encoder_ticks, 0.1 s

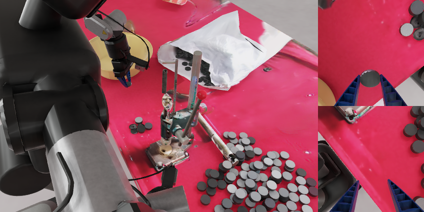R joints 1 -93 53 -132 158 -22 114, 180 -258 83, 27 34 -90, 80 -61 0, 50. L joints -29 85 -50 -125 -115 -59 -99, 278 301 132, 15 -8 -99, -69 -72 -5, 33. Camera 5 -554 863, 32 63 -70, 89 -45 0
2061,987,2654,543,3841,1797,3340,50,1714,3021,1479,621,737,1382,925,33

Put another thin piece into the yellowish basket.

1940,1070,2735,524,3765,1720,3201,51,1719,3095,1499,685,832,1421,1028,22
